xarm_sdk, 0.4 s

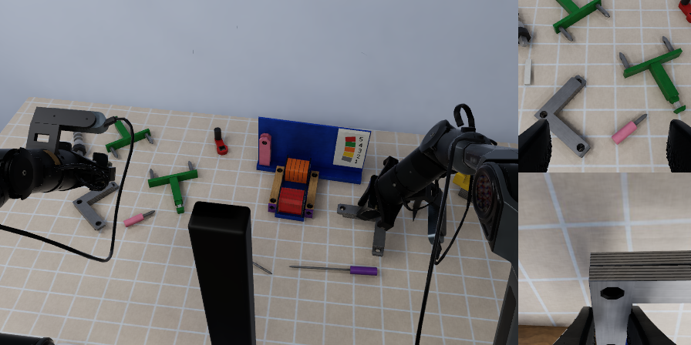R 390 -163 51, 11 42 -90, -99 8 -8, 20. L 288 297 203, 71 1 -70, 2 -100 0, 63. Camera -191 -49 766, 67 10 -74, 15 -99 0
right.set_servo_cartesian([389.8, -162.8, 51.5, -175.0, 25.4, -92.5])
right.set_gripper_position(171)
left.set_servo_cartesian([288.1, 297.4, 202.8, -180.0, -45.5, 0.9])
left.set_gripper_position(538)

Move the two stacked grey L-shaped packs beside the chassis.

right.set_servo_cartesian([402.9, -155.5, 25.9, -180.2, 29.8, -106.7])
right.set_gripper_position(64)
left.set_servo_cartesian([288.0, 297.4, 202.7, -179.9, -45.5, 0.8])
left.set_gripper_position(541)
